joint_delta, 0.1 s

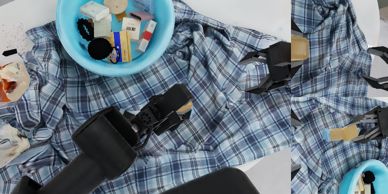R joints -11 -91 50 -111 -38 -8 38, 299 -289 143, 13 69 -71, 98 -18 0, 65. L joints -24 25 -59 -127 22 70 -12, 290 -107 120, 18 -66 -73, -96 -26 0, 42. Camera 153 36 1093, 19 -7 -98, -33 -94 0

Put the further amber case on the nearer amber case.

R500500500500500500500501 L503499480538487462500458
